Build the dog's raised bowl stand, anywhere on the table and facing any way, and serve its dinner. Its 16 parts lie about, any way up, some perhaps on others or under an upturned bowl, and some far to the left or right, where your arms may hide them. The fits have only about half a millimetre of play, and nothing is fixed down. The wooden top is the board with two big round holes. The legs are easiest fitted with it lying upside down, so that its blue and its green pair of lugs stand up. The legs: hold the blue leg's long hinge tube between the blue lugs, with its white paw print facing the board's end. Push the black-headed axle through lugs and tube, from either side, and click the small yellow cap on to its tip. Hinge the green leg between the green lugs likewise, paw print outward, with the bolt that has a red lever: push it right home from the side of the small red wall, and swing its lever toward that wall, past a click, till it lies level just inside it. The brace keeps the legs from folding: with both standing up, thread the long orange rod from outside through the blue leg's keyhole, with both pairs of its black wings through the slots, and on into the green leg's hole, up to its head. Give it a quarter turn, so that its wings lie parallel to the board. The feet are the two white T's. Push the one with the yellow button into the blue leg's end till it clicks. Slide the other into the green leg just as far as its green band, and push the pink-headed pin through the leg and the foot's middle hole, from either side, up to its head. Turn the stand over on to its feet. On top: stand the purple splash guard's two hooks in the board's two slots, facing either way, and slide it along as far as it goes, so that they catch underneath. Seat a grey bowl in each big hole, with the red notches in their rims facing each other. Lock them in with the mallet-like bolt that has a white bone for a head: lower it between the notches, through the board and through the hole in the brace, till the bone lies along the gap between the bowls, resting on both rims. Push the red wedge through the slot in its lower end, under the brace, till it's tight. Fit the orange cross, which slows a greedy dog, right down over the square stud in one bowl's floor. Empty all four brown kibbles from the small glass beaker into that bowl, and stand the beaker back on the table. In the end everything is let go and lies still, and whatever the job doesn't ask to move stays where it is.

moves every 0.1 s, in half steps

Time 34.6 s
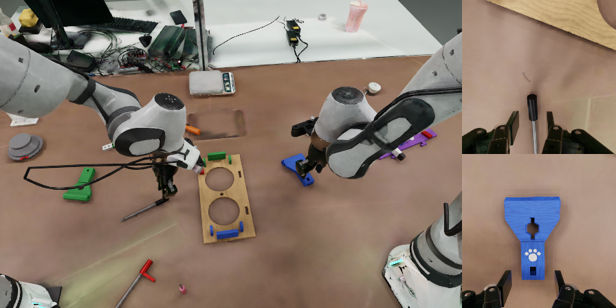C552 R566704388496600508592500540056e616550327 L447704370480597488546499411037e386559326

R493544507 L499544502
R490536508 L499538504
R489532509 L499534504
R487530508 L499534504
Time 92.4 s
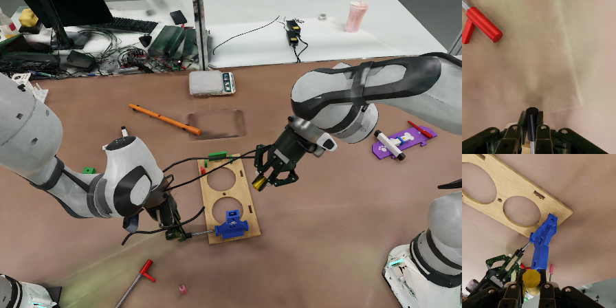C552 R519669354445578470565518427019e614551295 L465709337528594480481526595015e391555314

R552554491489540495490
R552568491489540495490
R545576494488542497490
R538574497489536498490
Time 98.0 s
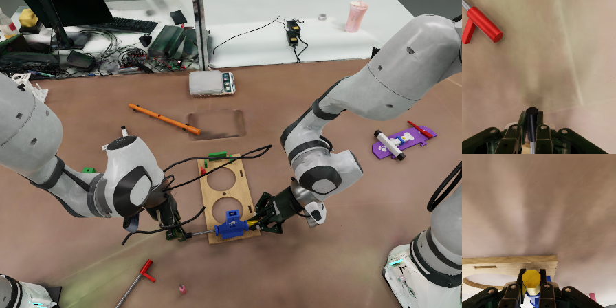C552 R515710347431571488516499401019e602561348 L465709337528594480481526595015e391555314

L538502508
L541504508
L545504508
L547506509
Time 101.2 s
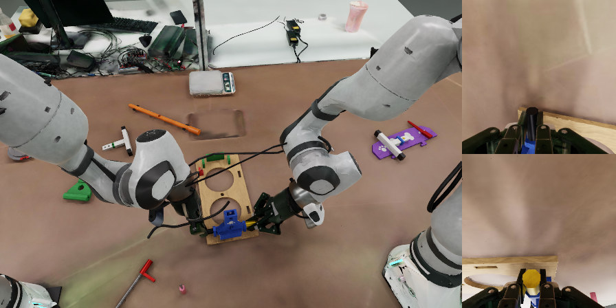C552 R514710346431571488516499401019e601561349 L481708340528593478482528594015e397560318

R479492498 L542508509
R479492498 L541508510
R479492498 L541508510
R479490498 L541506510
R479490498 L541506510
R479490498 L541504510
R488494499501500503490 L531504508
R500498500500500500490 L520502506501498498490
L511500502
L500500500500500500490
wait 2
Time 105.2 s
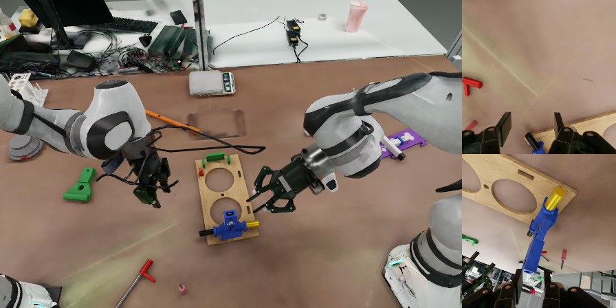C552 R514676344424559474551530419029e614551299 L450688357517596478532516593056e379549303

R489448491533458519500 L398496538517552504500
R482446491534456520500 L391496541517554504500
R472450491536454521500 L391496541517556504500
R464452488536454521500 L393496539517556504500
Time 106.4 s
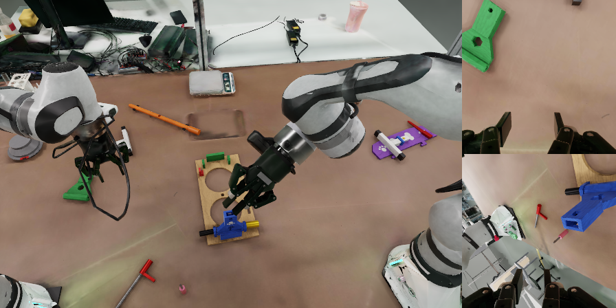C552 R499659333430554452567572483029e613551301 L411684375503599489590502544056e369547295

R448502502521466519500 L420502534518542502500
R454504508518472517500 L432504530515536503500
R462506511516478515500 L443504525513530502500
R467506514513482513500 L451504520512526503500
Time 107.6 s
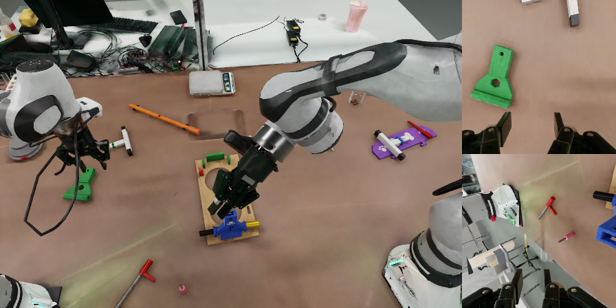C552 R491658330436554446561579506029e611550312 L398684382502600496598499520056e367547293

R482508519504494508500 L479502506508508503500
R485508519506494506500 L481502507508508503500
R484506521504496505500 L481502507508508503500
R486506517501496506500 L482504505508508503500
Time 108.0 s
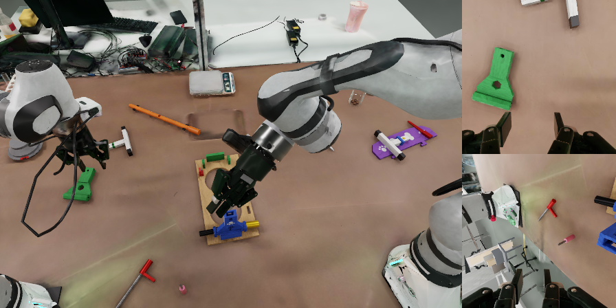C552 R490659331436554446560580509029e610550314 L397684382501600497598499518056e367547293

R490504512 L483504503506506502500
R496506507 L490502501
R499504502
hold
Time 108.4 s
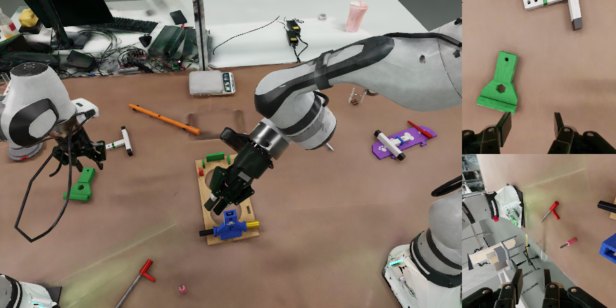C552 R489659333435552444558581509029e610551319 L395685382501600499599499516056e366547292

R503500495 L504498501
R503498495
R504498498
R504498501
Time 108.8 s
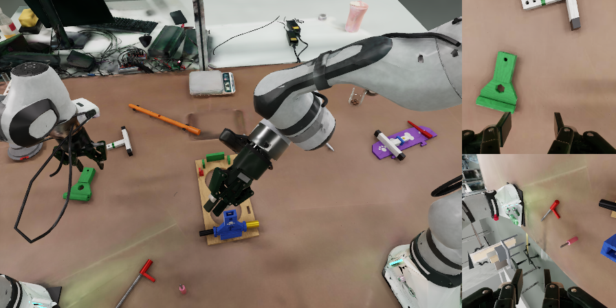C552 R489659332435552444558581509029e609551319 L395685382501600499599500515056e366547291

R504498501
R504498501
R504498501
R504498501
R504498501
R506500499
R506502499
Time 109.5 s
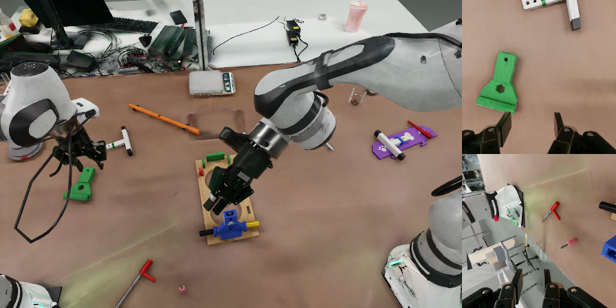C552 R489659333435553445557581510029e610550318 L395685382501600499599500516056e366547291

R507504497
R505504496
R504502498
R502500497
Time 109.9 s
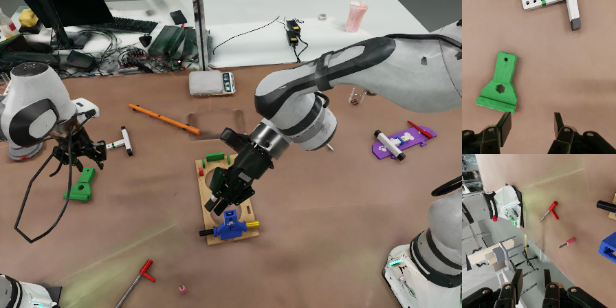C552 R489659333436553445558581510029e610550318 L395685382501600499599500516056e366547291

hold
R488498492507490504500 L474502514502510501500
R476496486513480509500 L446504527504524501500
R468494486517476511500 L435504534507530500500
R456492487519474515500 L420512541507534500500
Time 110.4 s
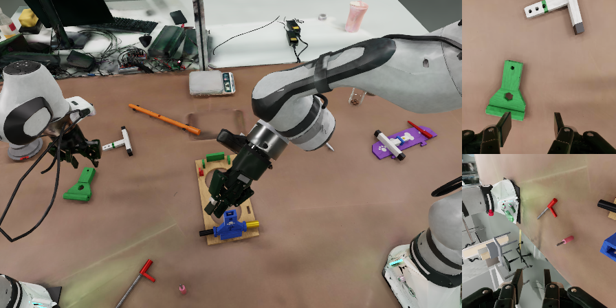C552 R490659331439555444558580516029e610550317 L391684385500600501600500509056e366547291

R450494489518472519500 L416522540509534501500
R446498488517470521500 L416530540509536501500
R437502487519464522500 L440558530506530502500
R428502486520458525500 L463582519504522501500
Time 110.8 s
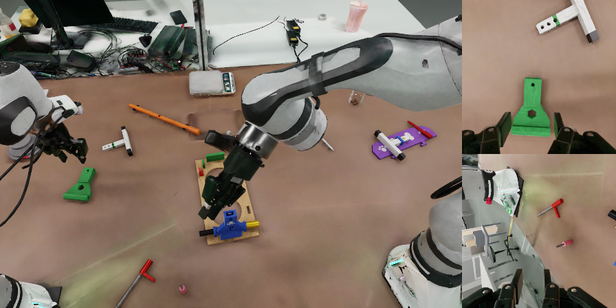C552 R486658328445560442550579536029e608551321 L378687391501600506600499493056e364547295

R420502483521456526500 L486572510502514501500
R416502483522454529500 L495554504499510502500
R414504481522454529500 L496530502499508502500
R416504483520454528500 L497512505500506500500
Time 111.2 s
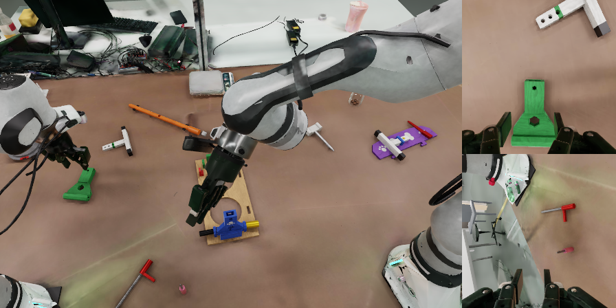C552 R478658324453565440533576557029e605553330 L377695391501600506600500490056e366548302

R416504483520454528500 L497502508
R416506485520454528500 L497502508
R418510486520454528500 L497502508
R418512486521454526500 L497502505
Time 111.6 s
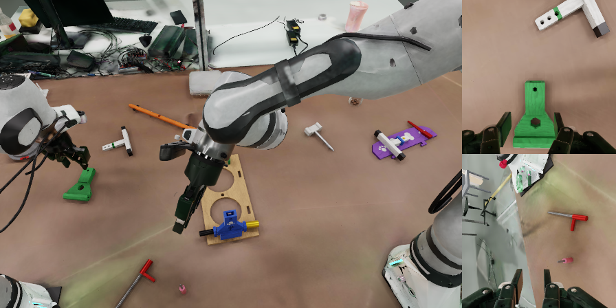C552 R471658321462570440512568572029e599557337 L377694391501600506599500488056e365548303

R416516485520454525500 L499504504
R415518484521452523500 L503504502
R415520484521452523500 L504504501
R415524484520452520500 L504504501
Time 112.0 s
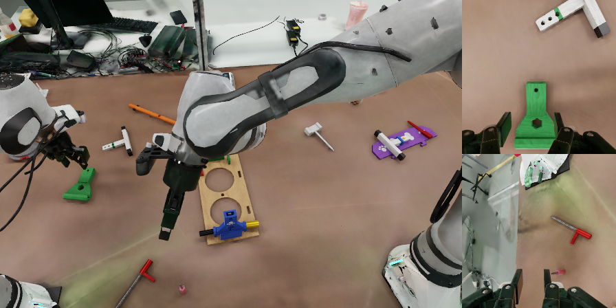C552 R463658317469577444490556582029e592562340 L377695392501600506599500488056e365548303

R417526484518452519500 L504504501
R420530483519450518500
R420534483518450517500
R420540483519450515500
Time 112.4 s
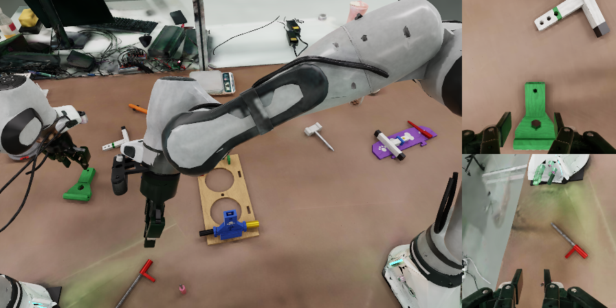C552 R454659314475583450468542585029e584567341 L377695392501600506599500487056e366548304

R423548483520450513500
R423554483521450512500
R424566484521448512500
R426574485522448510500
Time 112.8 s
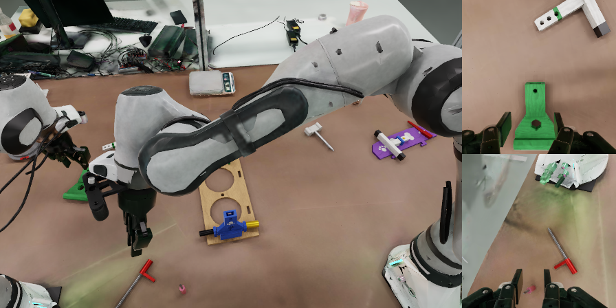C552 R446662311481589459447526581029e575573339 L377695392501600506599500487056e366548304

R434588487522450510500
R441598492523450508500
R447608494523450508500
R449614493524450507500
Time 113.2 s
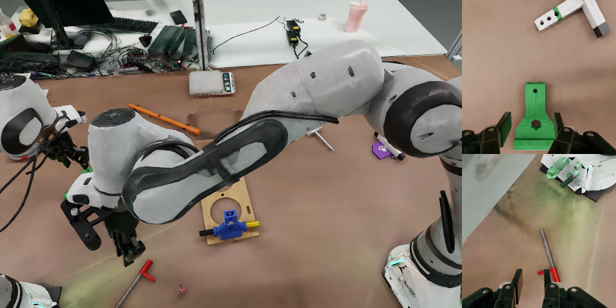C552 R440671308485594470430511570029e567581336 L377695392501600506599500487056e366548304

R455614492524454504500
R462612492521458502500
R468604493516464501500
R475586498510472499500
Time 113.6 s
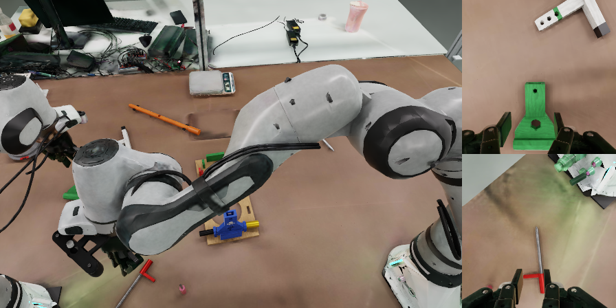C552 R436680306487597479419502559029e561587332 L377695392501600506599500488056e366548304

R481578500506480499500
R484572502501486498500
R487570501498488499500
R487570501498488499500
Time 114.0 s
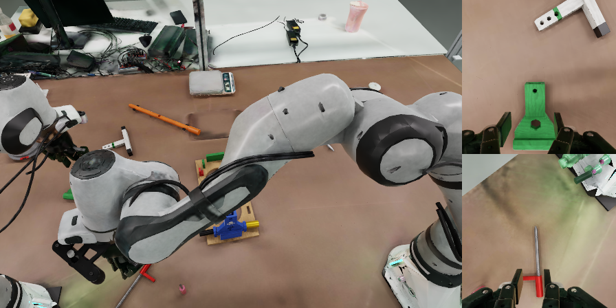C552 R435684306488598482416500555029e559590331 L377695392501600506599500488056e366548304

R487570501498490499500
R485572497498490499500
R483572496497490501500
R483570496497490501500
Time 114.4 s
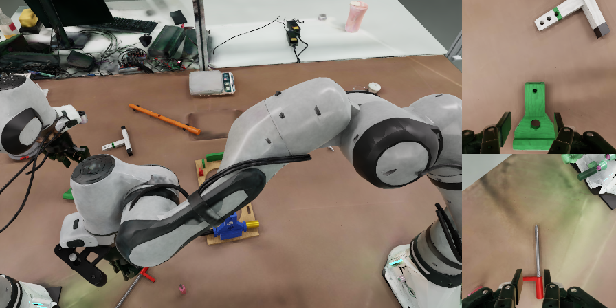C552 R435687306489598482416500554029e558591331 L377695392501600506599500488056e366548304

R484564499497492501500
R486558500497492501500
R486552500497492501500
R486550500497492501500
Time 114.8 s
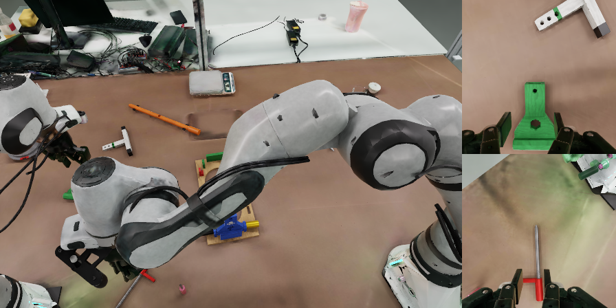C552 R435688306489598482416500554029e558592331 L377695392501600506599500488056e366548304

R486550500497492501500
R486552500497492501500
R488552499497494501500
R492546497
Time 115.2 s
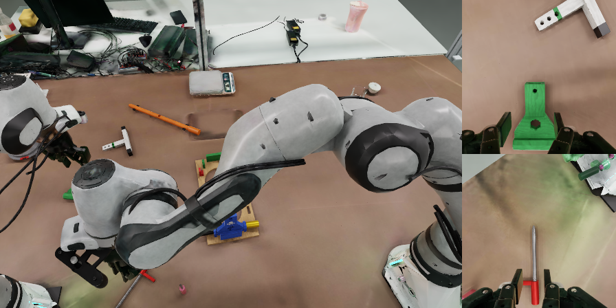C552 R433691306488598482414499552029e556594331 L377695392501600506599500488056e366548304

R498534496
R501516496
hold
R503490499
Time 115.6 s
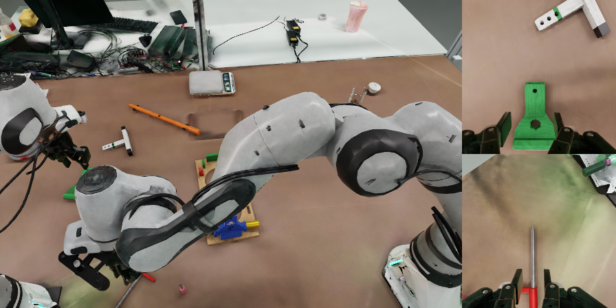C552 R432696305489597480414500551029e555598331 L377695392501600506599500488056e366548304

R504488501
R509492501
R512494501
R512496501
R512496501
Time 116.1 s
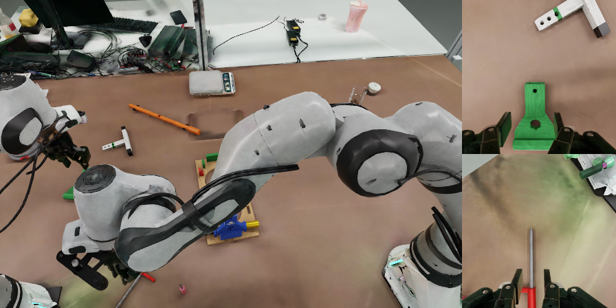C552 R432695306488597481414500551029e555598331 L377695392501600506599500488056e366548304

R512498501
R512498501
R512500501
R512500501
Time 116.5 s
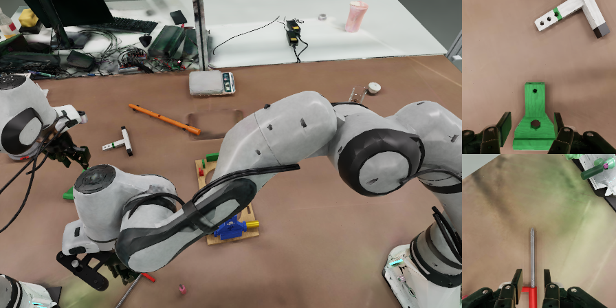C552 R432694305488597481414500551029e555597331 L377695392501600506599500488056e366548304

R508502503
R505500503
hold
hold
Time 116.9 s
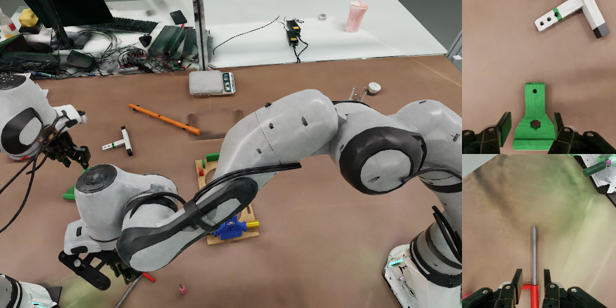C552 R433695306489598481414500551029e556596331 L377695392501600506599499488056e366548304

hold
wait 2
R497526491 L498526499
R493550486 L499550497
R492550487 L500550500
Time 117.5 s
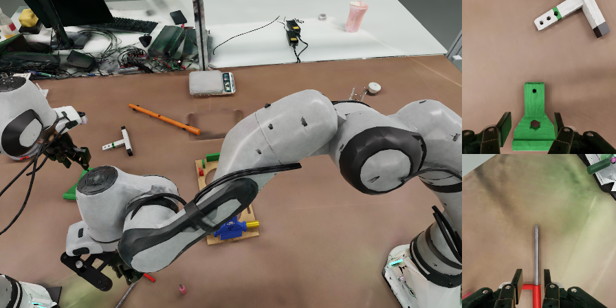C552 R435696305490598481414501550029e555597331 L377696391501600507599499488056e366548305

R483562486499504502500 L500566500
R476564486498506503500 L499570504498502503500
R472564488499506504500 L501570506
R471554490501504506500 L500560507
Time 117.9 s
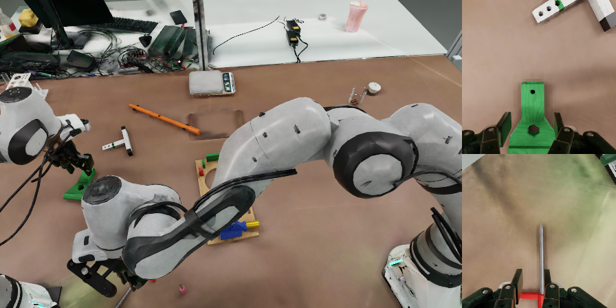C552 R436702304492598480414503551029e554599331 L377702391501600507599500488056e367550310

R467548492501504506500 L499552509
R466540494501502506500 L499546512
R464536496503502507500 L498540513
R463536497503502507500 L499540516
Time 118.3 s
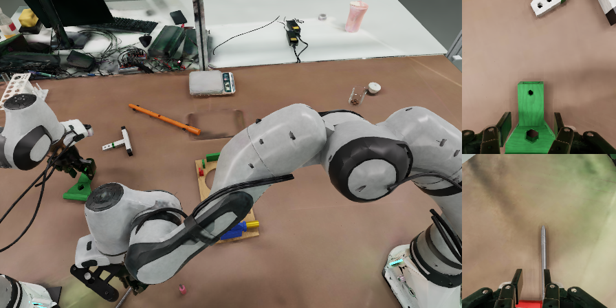C552 R436707302492597479414504551029e553602331 L377708390501600506599500488056e368551315

R462530499503502507500 L499534516
R465532498503504507500 L499534516
R462532499503504507500 L499534516
R465530498503504507500 L499532516
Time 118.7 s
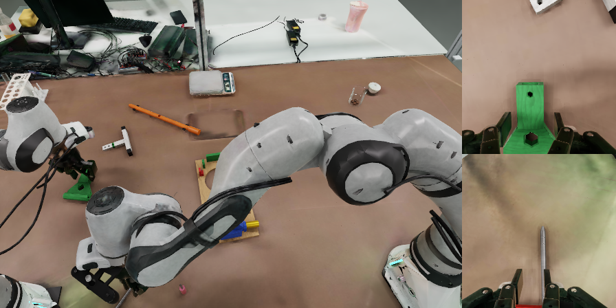C552 R435710302492598479414504551029e553603330 L377710390501600506599500488056e369552317

R465528498503502507500 L499532516
R465526498503502507500 L499530516
R466522501503502507500 L499526516
R466520501503502507500 L499524516
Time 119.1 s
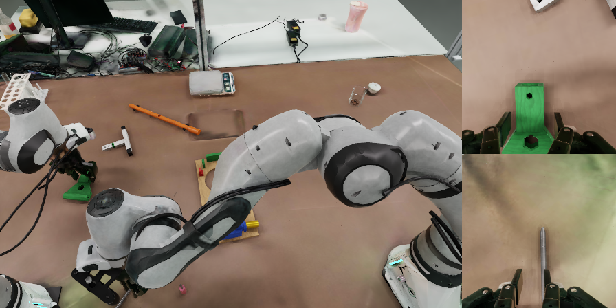C552 R435711301492598479414504551029e552604330 L377711390501600506599500488056e369553319

R466518501503502507500 L499522516
R467518502503502507500 L497520515
R467518502503502507500 L498520513
R470516502501502506500 L496516509
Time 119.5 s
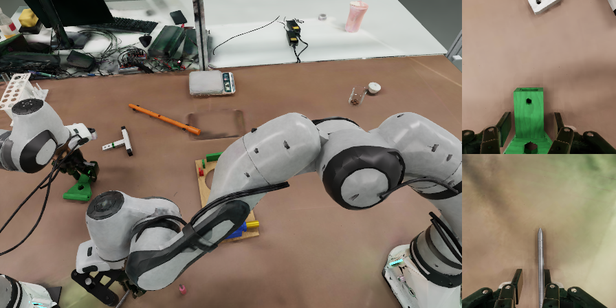C552 R434712301491598480414503551029e552605330 L378712391500600506599500487056e369554321

R474510502 L497510505
R481500504 L496502502
R500500500500500500500 L500500500
R500500500 L500500500
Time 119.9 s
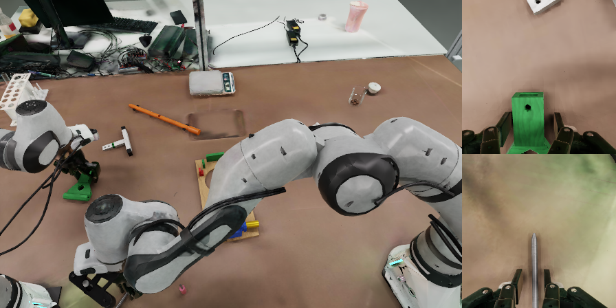C552 R432714301490597480414501552029e550608329 L378715392500600506599501487056e370555324

hold
hold
hold
R500494507 L498494496
R498490513502502501500 L494488494501500498500
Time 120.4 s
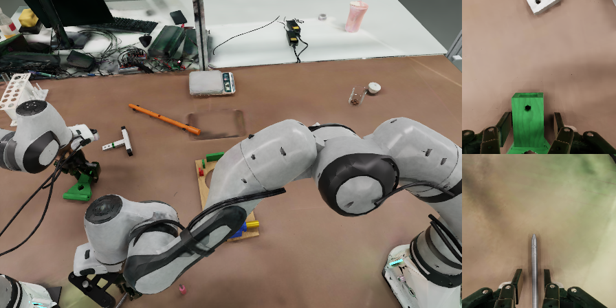C552 R431714301490597480414501552029e550608329 L378715393500600506599501487056e370555324

R498490513 L494488494
R499490512 L494488494
R502490508 L497488493
R501490506 L497488493
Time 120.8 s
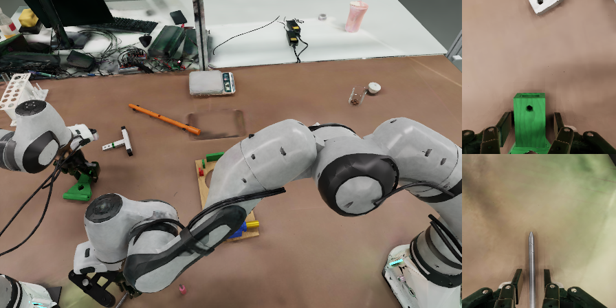C552 R431714302489598481415501552029e550609329 L377715393500600506599501487056e370555324

R501490506 L497488493
R502490504 L500488493
R502490504 L500490493
R503492502 L499492490
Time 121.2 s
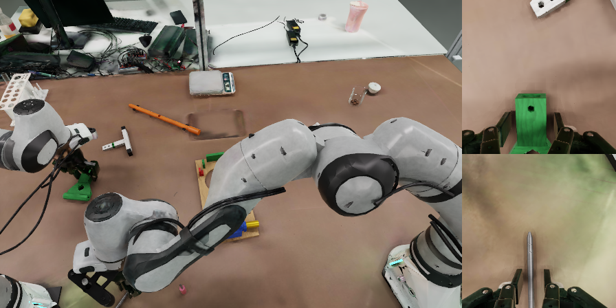C552 R431713302489598481415500552029e550608329 L377714393500600507599500487056e369555323

R505494503 L499496490
R506496502 L500498493
R507498500 L501500496
R508500498
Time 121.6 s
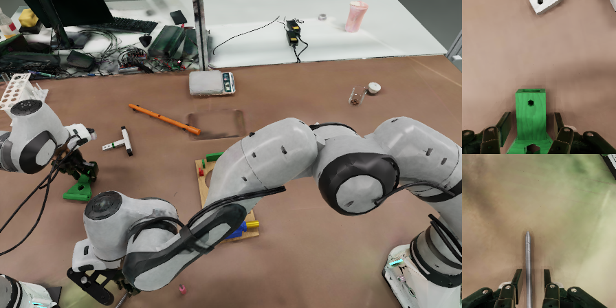C552 R430713303488598481415500553029e551608329 L377713392501600507599500487056e369554322

R508500498
R508500498
R506500499
R506500499
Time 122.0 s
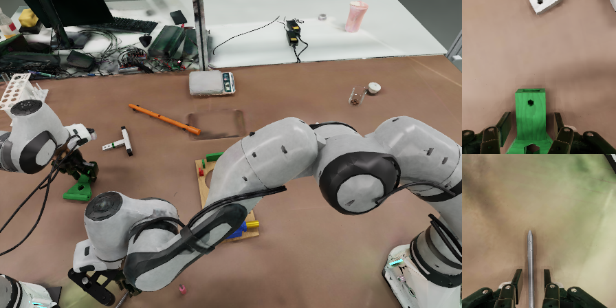C552 R431713302489598481415500552029e551608329 L377713392501600507599500487056e369554322

hold
hold
hold
hold
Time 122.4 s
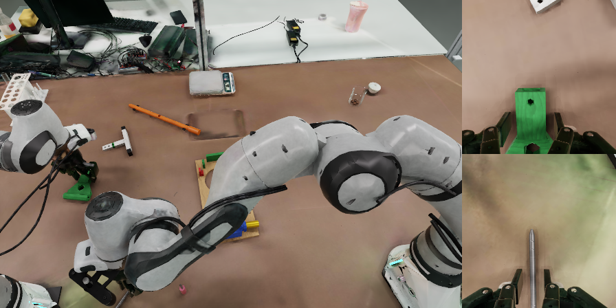C552 R432713303489598481415501552029e551607329 L377713391501600506599500487056e369554322

hold
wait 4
R498500499500500500471 L501502503500500500460
R498500499500500500471 L501502503500500500460
R498500499500500500472 L501502503500500500460
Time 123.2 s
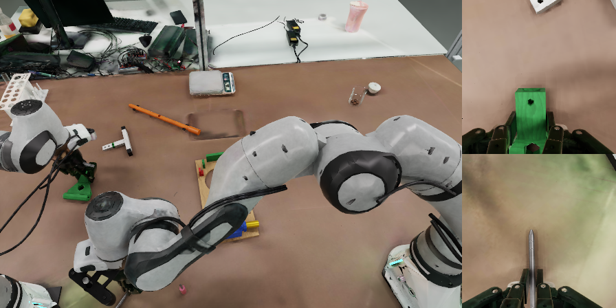C552 R432713303489598481415500552010e551607329 L377713392501600506599500487037e369554322

R498500499500500500488 L501502503498500499461
R498500499500500500493 L501502503498500499466
R498500499500500500493 L501502503500500500466
R498500499500500500493 L498502503500500500466
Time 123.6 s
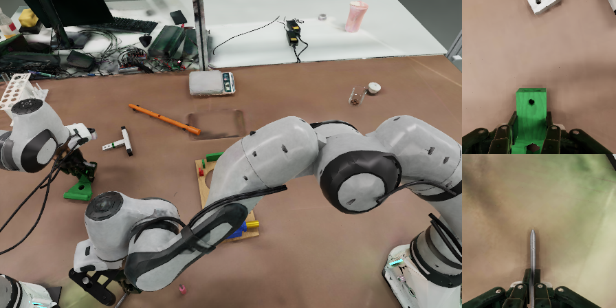C552 R432713303489598481415500552007e551607329 L378713392501600506599500487034e369554322

L497502501
L497502501
L497502501
hold
hold
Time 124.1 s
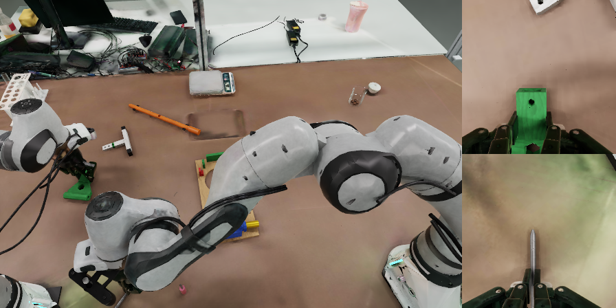C552 R432713303489598481415500552007e551607329 L377713392501600506599500487034e369554322

hold
hold
hold
R498500499500500500514
R498500499500500500514
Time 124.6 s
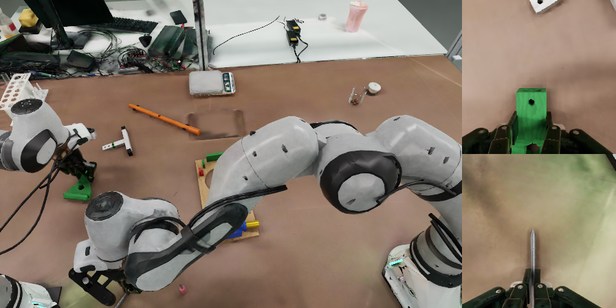C552 R432713302489598481415500552011e551607329 L377713392501600506599499487034e369554322

R498500499500500500514
R497502501500500500505
hold
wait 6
R501504503510500492500
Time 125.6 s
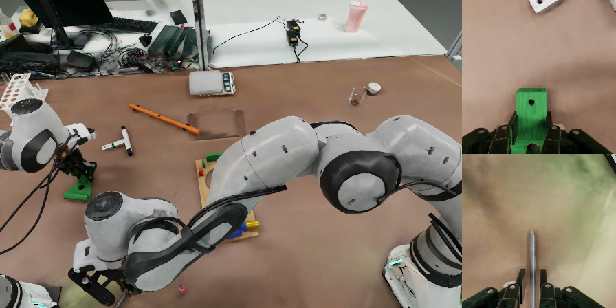C552 R432712302489598481415501552021e551607328 L377713392501600506599500487034e369554322

R502506504520502487500
R502506504528504483500
R497508501531504482500
R496508499530502484500
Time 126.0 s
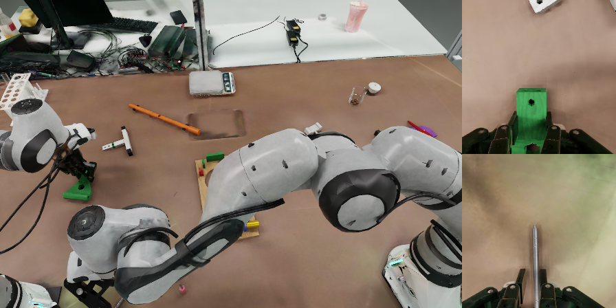C552 R433713303498600494416501554021e549611322 L377713392501600506599500487034e369554322

R491510503526502486500
R491510506517502492500
R489510509509502497500
R491508511
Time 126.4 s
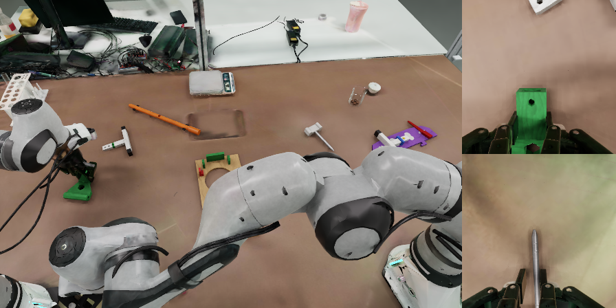C552 R432714302502600503416500554021e547617315 L377713392501600506599500487034e369554322

R495504511
R499500509
R501500506
hold
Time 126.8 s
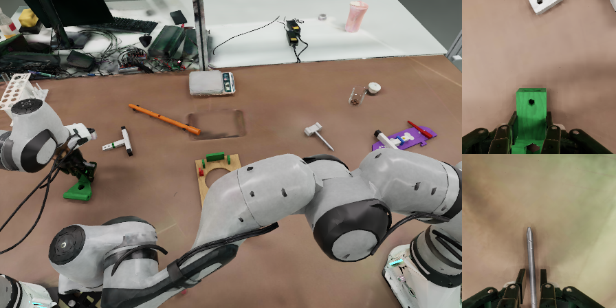C552 R432714303502600503417500555021e547619315 L377713392501600506599500487034e369554322

hold
hold
hold
hold
